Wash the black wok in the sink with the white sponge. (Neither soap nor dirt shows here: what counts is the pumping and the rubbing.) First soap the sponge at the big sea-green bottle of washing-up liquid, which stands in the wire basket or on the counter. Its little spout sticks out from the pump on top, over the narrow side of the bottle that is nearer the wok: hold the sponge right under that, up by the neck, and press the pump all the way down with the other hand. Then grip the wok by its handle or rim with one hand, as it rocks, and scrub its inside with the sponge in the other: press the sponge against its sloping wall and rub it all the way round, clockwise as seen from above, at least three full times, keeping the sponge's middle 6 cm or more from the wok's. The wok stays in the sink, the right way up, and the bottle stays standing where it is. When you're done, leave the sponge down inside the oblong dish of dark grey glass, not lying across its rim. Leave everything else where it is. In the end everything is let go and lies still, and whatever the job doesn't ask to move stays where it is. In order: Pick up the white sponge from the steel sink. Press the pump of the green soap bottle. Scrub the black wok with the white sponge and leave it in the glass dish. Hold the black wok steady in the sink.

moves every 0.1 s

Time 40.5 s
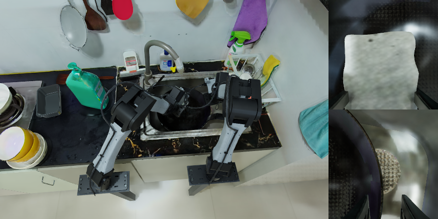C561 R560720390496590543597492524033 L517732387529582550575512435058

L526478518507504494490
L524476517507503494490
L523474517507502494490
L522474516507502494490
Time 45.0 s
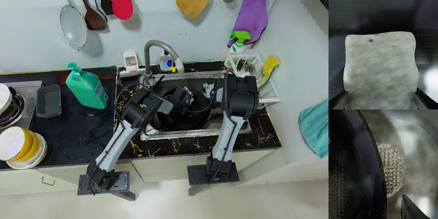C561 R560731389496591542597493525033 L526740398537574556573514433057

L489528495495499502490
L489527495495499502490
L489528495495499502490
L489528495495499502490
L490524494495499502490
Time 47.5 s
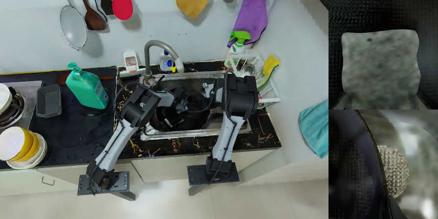C561 R559731390494590543597494525006 L509749375508599508557502418057

R506501499 L445503576545483527490
R506500499 L474503569538486507490
R506500499 L501508556529492492490
R504500499 L532514526515497474490
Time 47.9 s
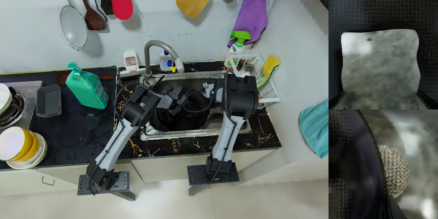C561 R559731390494590543597495524006 L511747398510586549566531432057

R503501499 L557514509508501460490
R503501499 L576509485493502448490
R502501499 L590506461480505441490
R500500500500500500494 L500500500500500500490
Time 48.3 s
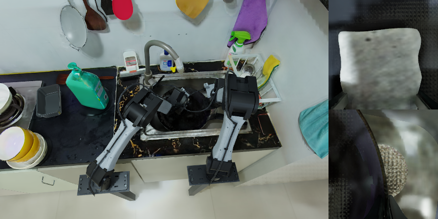C561 R560731390495590543597495523006 L523747402534574558576514436057

R500500500 L500500500500500500490
R498500501 L484500505503501511490
R498500501 L488500505503499504490
R498500501 L488500504503498504490
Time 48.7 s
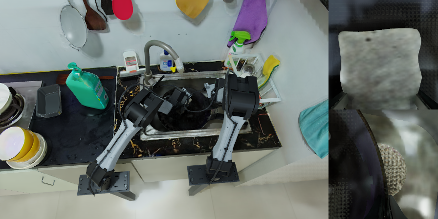C561 R560731389495590543597495523006 L524747401535575556573515434057

R498500501 L488501503502498503490
R498500501 L489502502501498503490
R498500501 L488502501501498504490
R498500501 L489503501501498504490
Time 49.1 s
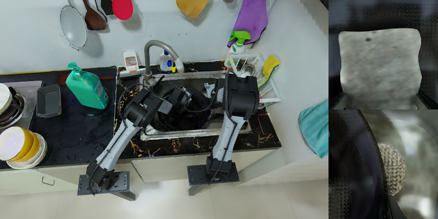C561 R560731389495590543597495523006 L524747402535574557573516434057

R498500501 L489503500501498503490
R498500500 L491502500500498503490
R498500500 L492501500500498502490
L494500501
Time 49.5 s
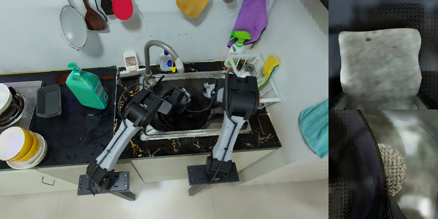C561 R560731390495590543597495524006 L523747402534574558573518434057

L494500500
L495500501
L496500501
L497500501
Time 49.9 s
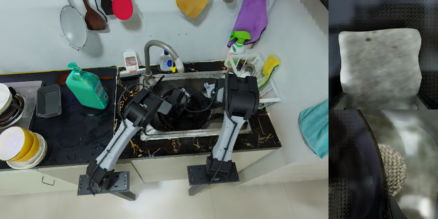C561 R560731390494590543597495524006 L522748402533575558574518435057

L498500501
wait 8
L500496495495498504490
L500493490489496507490
L504492491488495507490
L512490495491494504490
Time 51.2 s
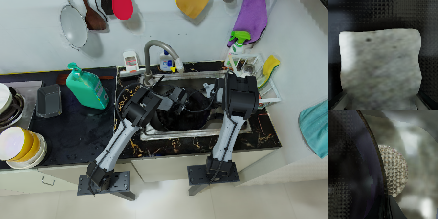C561 R560731390494590543597495524006 L517748398520586547574518436057

L517490498494495501490
L522491497494496501490
L525494496492496502490
L527497497495498499490
